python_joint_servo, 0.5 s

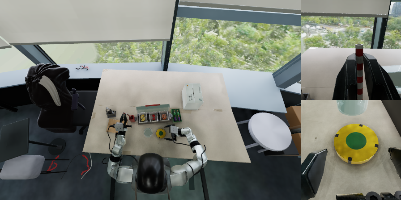R joints -42 -59 48 18 40 -10 62, 267 -101 37, 1 85 -52, 100 -3 -2, 81. L joints -10 34 9 -37 -42 27 19, 345 194 205, 99 -4 14, -5 -100 6, 9. Camera 62 0 1050, 43 2 -90, 3 -100 -1
right.servo_j([-0.728, -1.023, 0.845, 0.315, 0.696, -0.177, 1.085])
right.gripper.move(0.081)
left.servo_j([-0.166, 0.598, 0.159, -0.654, -0.729, 0.465, 0.338])
left.gripper.move(0.009)

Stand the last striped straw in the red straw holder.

left.servo_j([-0.245, 0.484, -0.034, -0.451, -0.478, 0.200, 0.298])
left.gripper.move(0.000)
